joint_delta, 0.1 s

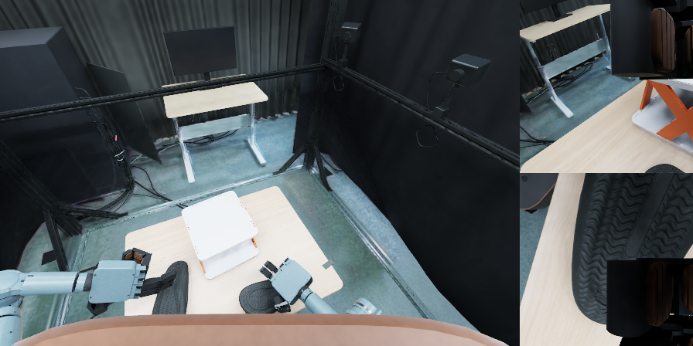R joints 116 -105 -15 -2 -113 -44 -9, 357 -77 76, -9 -24 -97, -96 -24 15, 133, tips -78 -47 123, -120 -196 100, -96 -210 94, -14 -82 62, 5 -92 53. L joints -81 -73 -127 84 -78 -110 -7, 364 380 250, 81 35 -46, 34 -93 -12, 147, tips -81 47 121, -118 210 87, -92 222 82, -12 82 61, 8 92 53. Torso joints 219. Base. Camera 59 -2 934, 73 0 -68, 0 -100 -1

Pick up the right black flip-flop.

R499499490489503498508499t500501500l500500500 L499500496511496494490501i500500500l500500500 T494 B500500500
